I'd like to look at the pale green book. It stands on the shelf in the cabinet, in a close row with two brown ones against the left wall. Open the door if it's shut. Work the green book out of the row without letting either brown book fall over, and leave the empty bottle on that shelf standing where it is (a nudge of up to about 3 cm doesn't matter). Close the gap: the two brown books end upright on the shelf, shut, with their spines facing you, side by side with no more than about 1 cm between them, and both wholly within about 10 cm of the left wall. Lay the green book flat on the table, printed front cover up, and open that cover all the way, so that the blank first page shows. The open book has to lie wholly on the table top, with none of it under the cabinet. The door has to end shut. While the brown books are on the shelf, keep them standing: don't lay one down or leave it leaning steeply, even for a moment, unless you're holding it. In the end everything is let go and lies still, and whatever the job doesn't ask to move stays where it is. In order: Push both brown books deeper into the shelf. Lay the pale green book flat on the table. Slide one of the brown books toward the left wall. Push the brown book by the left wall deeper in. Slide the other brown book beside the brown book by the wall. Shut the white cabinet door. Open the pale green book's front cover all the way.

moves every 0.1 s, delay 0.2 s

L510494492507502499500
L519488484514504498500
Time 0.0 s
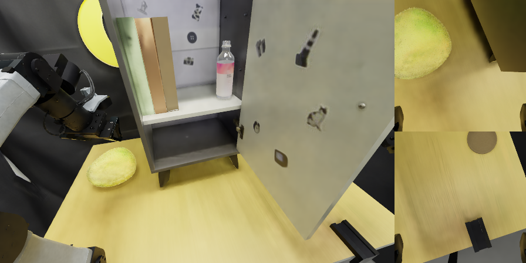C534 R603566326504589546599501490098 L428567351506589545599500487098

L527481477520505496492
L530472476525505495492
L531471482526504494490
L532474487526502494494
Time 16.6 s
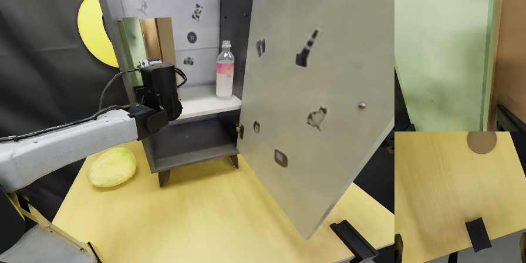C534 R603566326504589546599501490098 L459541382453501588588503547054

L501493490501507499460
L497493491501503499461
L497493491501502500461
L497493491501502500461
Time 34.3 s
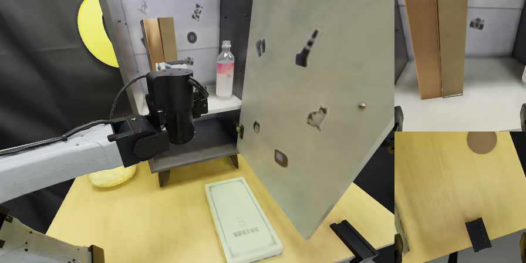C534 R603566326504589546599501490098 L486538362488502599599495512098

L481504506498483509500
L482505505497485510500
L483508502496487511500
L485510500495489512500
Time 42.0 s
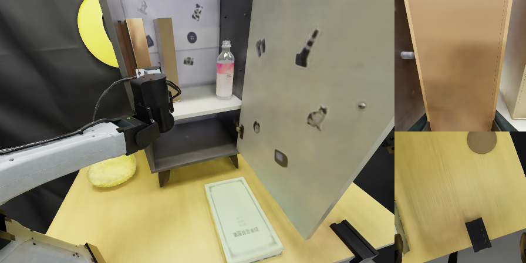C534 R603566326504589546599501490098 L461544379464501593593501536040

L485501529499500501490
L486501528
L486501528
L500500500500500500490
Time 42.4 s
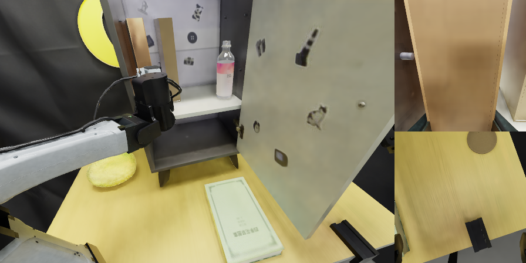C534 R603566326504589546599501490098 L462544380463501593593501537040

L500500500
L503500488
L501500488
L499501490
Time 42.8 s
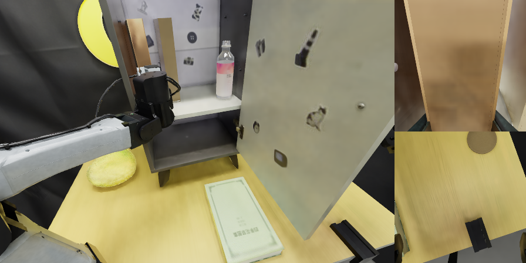C534 R603566326504589546599501490098 L460544383463501593593500537040

L496501493
L495501495499500502490
L495501496
L495501497
L492501498
L490501500498500502490
L490502501498500502490
L490502500
L490502499
L490502499
L490502499
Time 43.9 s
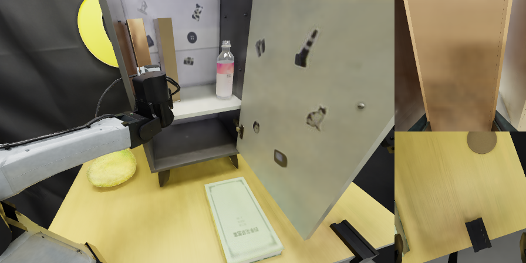C534 R603566326504589546599501490098 L461544384464501593593501536040

L490502499
L490502499
L490501499
L490502499
L490502499
L490502499
L490502499
L490502499
L490502499
L490502499498499502517
L490502499498499502518
L490502499498499502516
L488501496498497502500
L487501495498495502500
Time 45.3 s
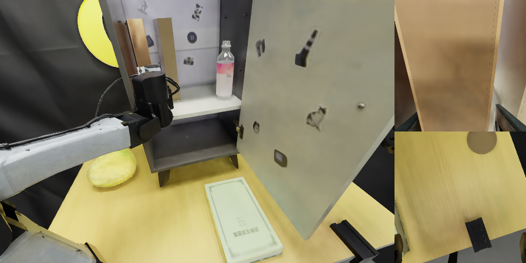C534 R603566326504589546599501490098 L462544385468501595595501532055

L487501494498495502500
L487501494499495502500
L492501483499495502500
L496501473499495502500
L496501473498495502500
L497499470499494501500
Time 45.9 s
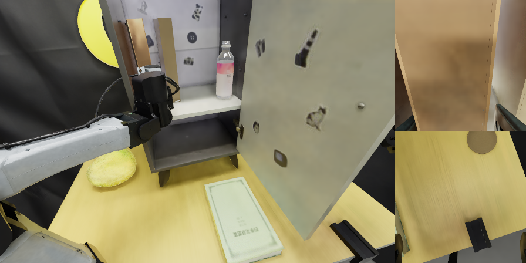C534 R603566326504589546599501490098 L462545384469501595595502531055

L499498471499493501500
L500499470500492501500
L501499473500493501500
L503500479500493501489
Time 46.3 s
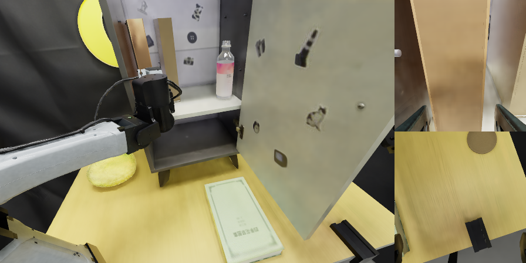C534 R603566326504589546599501490098 L463544378465502594594502535056

L507500484500493500489
L512501488500494500493
L518501491500495500500
L521500493500496500500
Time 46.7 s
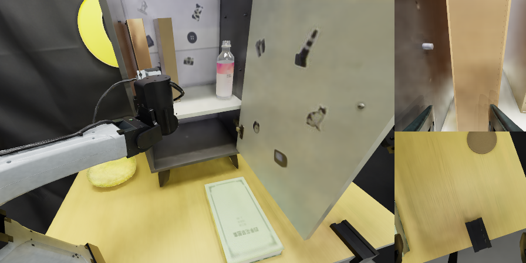C534 R603566326504589546599501490098 L461544374455501589589503545045

L520497493501497499500
L516496493
L513496494
L513496495502503498500
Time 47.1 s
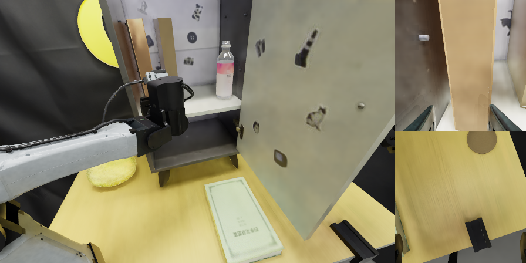C534 R603566326504589546599501490098 L463545373449501586586505551045

L514496496502504498500
L515496497502504498500
L513497498501504499500
L508498499
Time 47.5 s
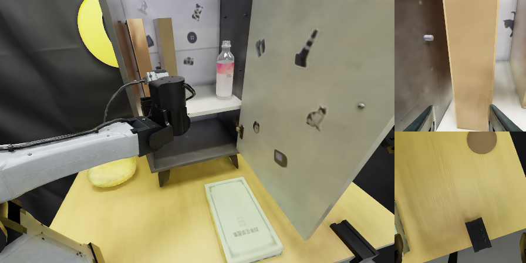C534 R603566326504589546599501490098 L464545372449501586586504551045

L504499500
L502500500
hold
hold
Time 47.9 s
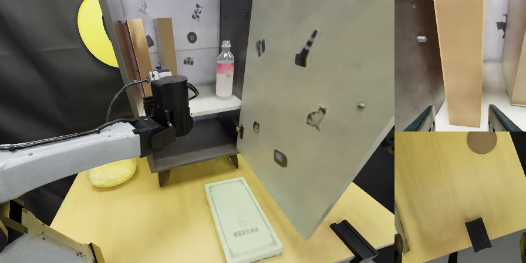C534 R603566326504589546599501490098 L466544371450501587587503550045

hold
L501502505500498500495
L500504509500495500495
L499506513500493500492
L496507513500492500494
L492506513501490499492
L490504512501490499494
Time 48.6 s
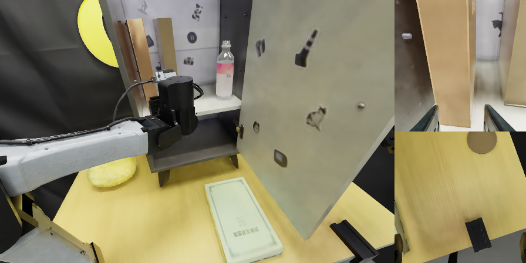C534 R603566326504589546599501490098 L469546375448501585585504552035

L489502511501492499500
L488500509501494499500
L486499508501495499500
L487498509501496499500
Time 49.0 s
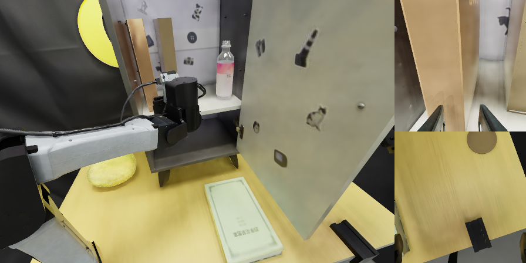C534 R603566326504589546599501490098 L467548379443501582582504557030

L488500510500496500500
L489501511500497500500
L490501511
L489501512
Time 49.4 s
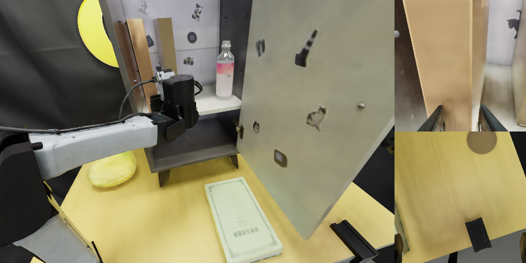C534 R603566326504589546599501490098 L464547381440501580580502560030

L487502515500498500500
L487502516
L488503517499498500500
L488504517
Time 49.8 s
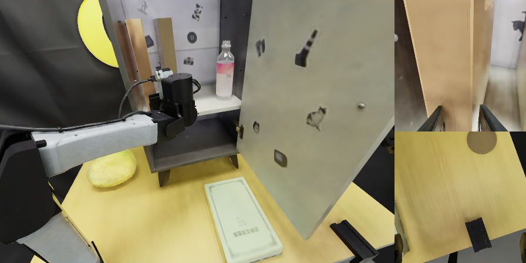C534 R603566326504589546599501490098 L462546383438500578578501562030

L488505517
L488505517499500501500
L489506517
L489506518498499501500
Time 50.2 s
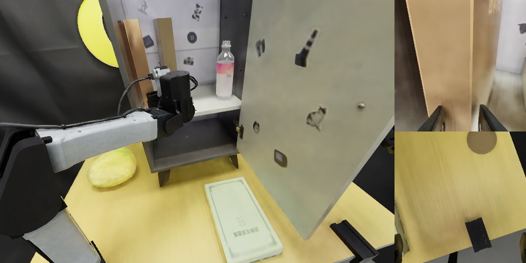C534 R603566326504589546599501490098 L460546385436500577577501564030

L489506519
L489507519
L489507518
L490508518498501501500
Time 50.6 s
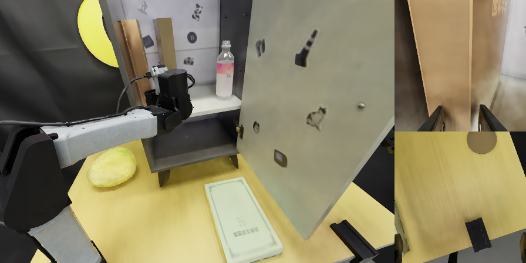C534 R603566326504589546599501490098 L458545389434500575575501566030

L492508516
L495509513
L505509500498505501500
L515509489498508501500
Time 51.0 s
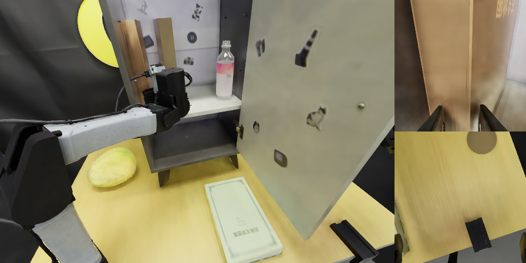C534 R603566326504589546599501490098 L456545390434500575575501566030

L524507480498512502508
L530503472499514501508
L531492472500516499517
L529485476501516499513
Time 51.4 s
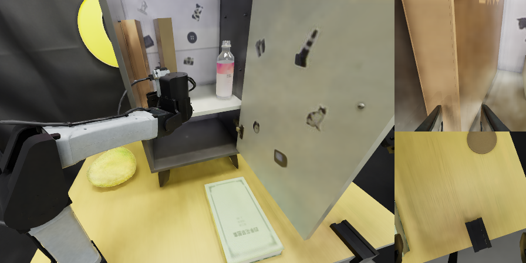C534 R603566326504589546599501490098 L463548387441501581581504559037

L527486482500516500522
L525490487499515501516
L522492491498513501509
L513494494499509501500
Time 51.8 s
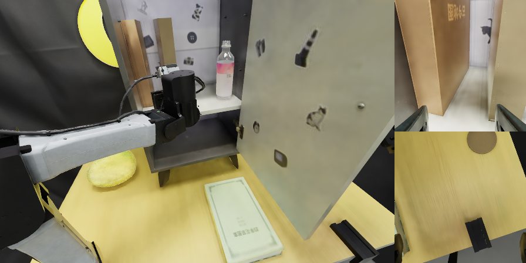C534 R603566326504589546599501490098 L473543380455500589589501545064

L509491495500508500516
L507490494500507499515
L508489493500507499508
L507488493500506499500
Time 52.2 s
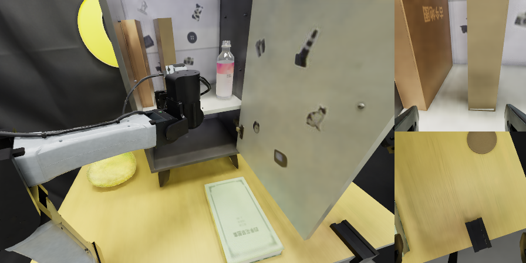C534 R603566326504589546599501490098 L479543379463501593593504537080

L505488493501506499500
L504489494501505499500
L504489494501505498500
L504489494501505498500
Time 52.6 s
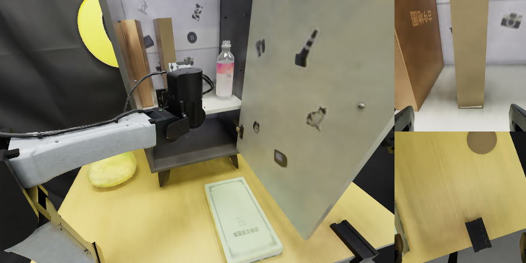C534 R603566326504589546599501490098 L482542378468501595595504532080

L501490494501504499500
L498492495
L496493496
L495493496
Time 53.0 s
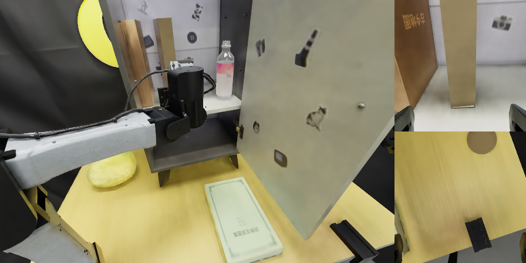C534 R603566326504589546599501490098 L484541378472501596596504528080

L495494496
L495494496
L496495497
L498499498
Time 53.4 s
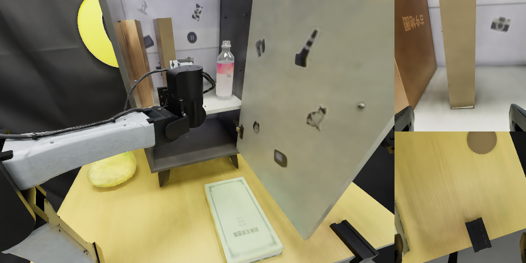C534 R603566326504589546599501490098 L484539377472501596596503527080

L500503500
L501504501
L501504501
L500503501
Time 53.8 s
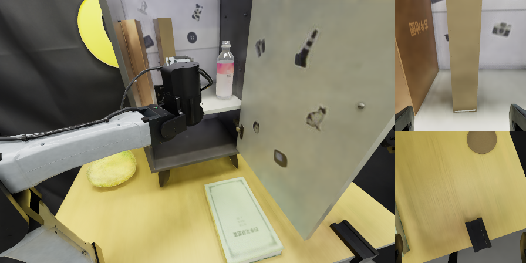C534 R603566326504589546599501490098 L483538377473501596596502527080

L500503501
L500503501
L500503501
L500503500
L500503500
L500502500
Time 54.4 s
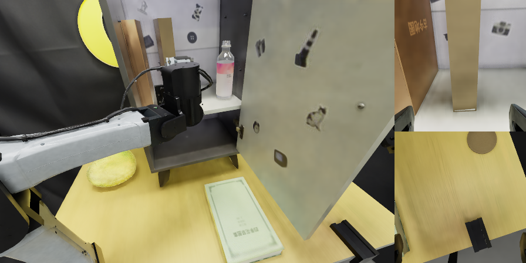C534 R603566326504589546599501490098 L483538377473501596596502527080

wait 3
L499502510
L497505519500499499500
L496507527
L496508532
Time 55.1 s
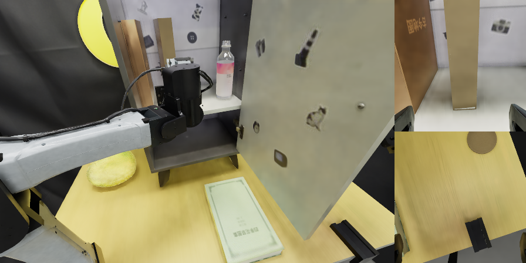C534 R603566326504589546599501490098 L482539378473501596596503527080

L497501532
L497493531503501496500
L497489529504501496500
L498489528503501496500
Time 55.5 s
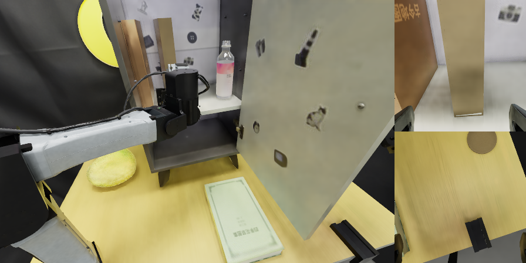C534 R603566326504589546599501490098 L480544387471503596596507529080

L499492526503501497500
L499493526502501497500
L499495526502501498500
L498494526502501498500
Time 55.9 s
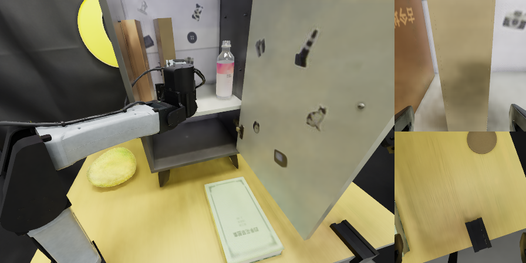C534 R603566326504589546599501490098 L478543395471503596596505529080

L500495519502501498460
L501495511502501498460
L503494506502501498460
L502494504502500498460
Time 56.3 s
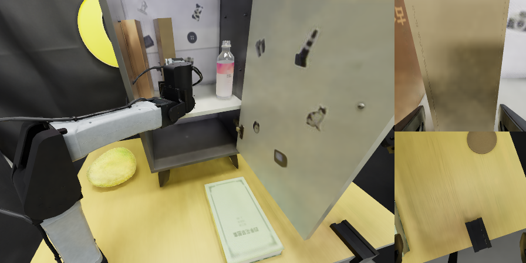C534 R603566326504589546599501490098 L478543401472503596596505528041

L501494504502500498460
L501494504502500498460
L501494504
L499494498
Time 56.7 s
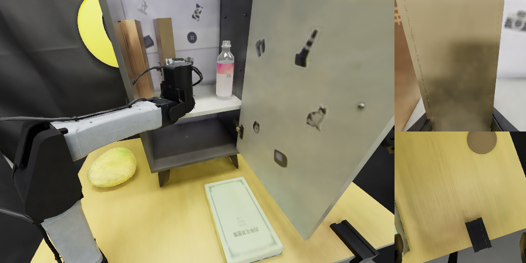C534 R603566326504589546599501490098 L478543401472503596596505528041

L497493491502501498490
L495493485502502498490
L493493479502502498490
L491493474502503498490
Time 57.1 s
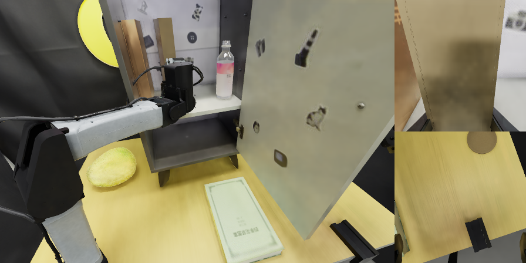C534 R603566326504589546599501490098 L478543401471503596596504528041

L489493470
L488493468
L488493467
L488493467501499500490
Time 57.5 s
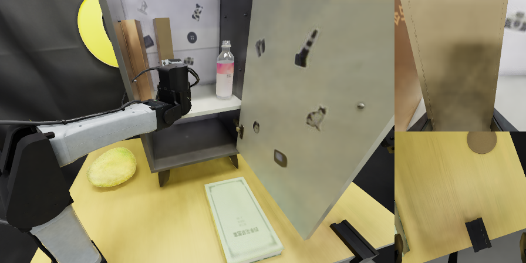C534 R603566326504589546599501490098 L476543396475503597597503525041

L488492467
L487492467
L487492466
L486492466501497500490
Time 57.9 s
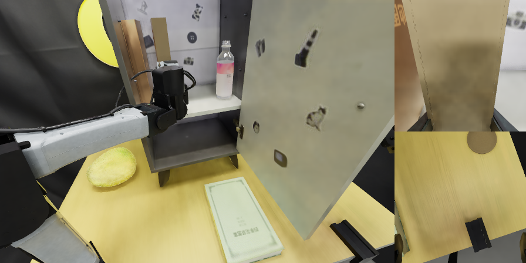C534 R603566326504589546599501490098 L475543390477503597597502523040

L486492466501496500490
L485492467501496500490
L484492466502495500490
L482492466502495500490
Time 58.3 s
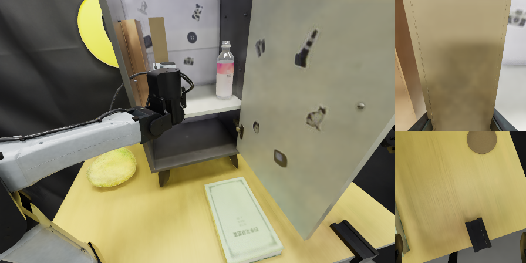C534 R603566326504589546599501490098 L473543384477504597597503523040

L482492466502494499490
L482491467502494499490
L481492467502494499490
L481492479503495499490
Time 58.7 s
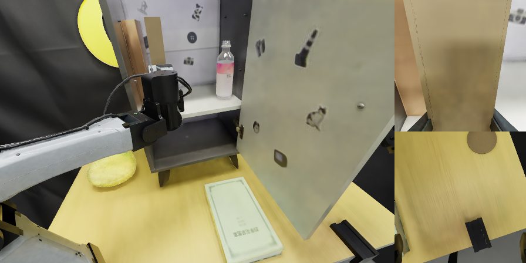C534 R603566326504589546599501490098 L472543377476504597597504524040

L480493491503495499490
L481493501503495499490
L482493506503496499490
L481493511503497499490
